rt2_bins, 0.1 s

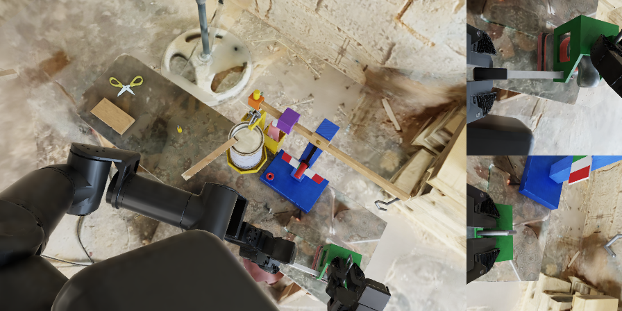R 336 -208 142, 71 19 -68, 25 -97 -2, 12. L 253 -62 82, 13 -54 -83, -97 -26 1, 16. Camera 148 18 995, 29 21 -93, 58 -81 0

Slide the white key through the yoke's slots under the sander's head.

0 128 128 128 128 128 128 255 128 126 128 128 128 128 255
